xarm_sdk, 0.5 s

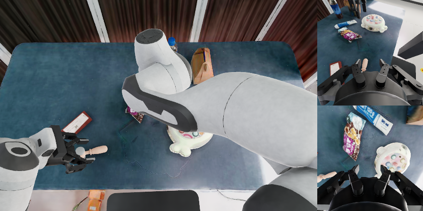R 550 15 136, -11 -6 -99, 14 -99 5, 70. L 366 246 134, 26 -56 -78, -87 -49 6, 62. Camera 207 -12 866, 43 3 -90, 6 -100 0
right.set_servo_cartesian([549.8, 14.7, 136.5, 177.4, 6.8, 7.8])
right.set_gripper_position(701)
left.set_servo_cartesian([365.7, 246.3, 133.6, 175.7, -38.3, -57.9])
left.set_gripper_position(624)

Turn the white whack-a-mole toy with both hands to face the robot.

right.set_servo_cartesian([559.3, 7.9, 131.8, 177.4, 7.3, 15.8])
right.set_gripper_position(702)
left.set_servo_cartesian([367.2, 192.8, 133.1, 172.8, -34.8, -48.6])
